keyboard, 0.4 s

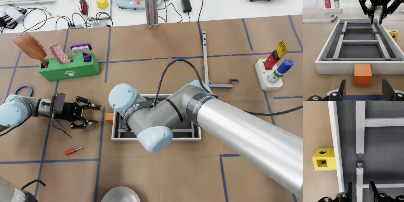R -2 749 216, 34 94 0, 2 -1 100, 29. L -278 769 283, 92 39 -2, -2 0 -100, 57. Camera 813, -5 91 41, 100 6 0

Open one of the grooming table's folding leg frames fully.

R> d6 f15 x2
